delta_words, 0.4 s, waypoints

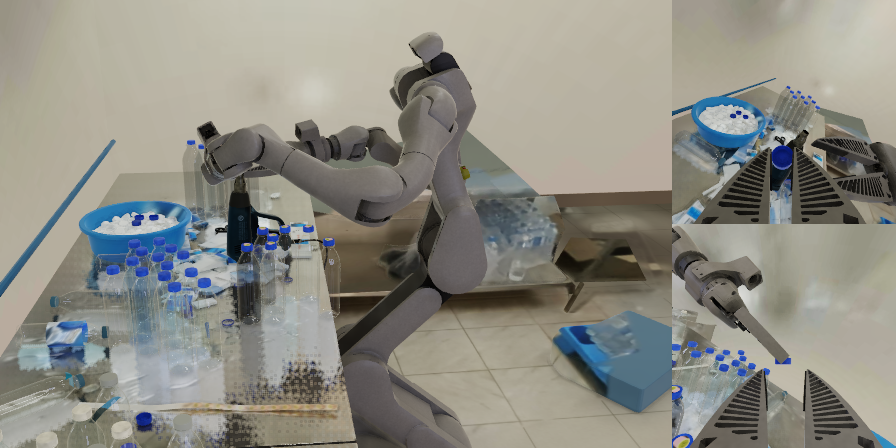R -235 504 1813, -86 7 -50, -49 -36 80, 50. L -294 498 1762, -22 35 91, 85 -38 35, 26. Base. Camera 845, 0 34 94, 100 0 0

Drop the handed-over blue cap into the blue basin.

R left 50 down 5 near 33 tipaway 0 open 2 L left 1 close 11
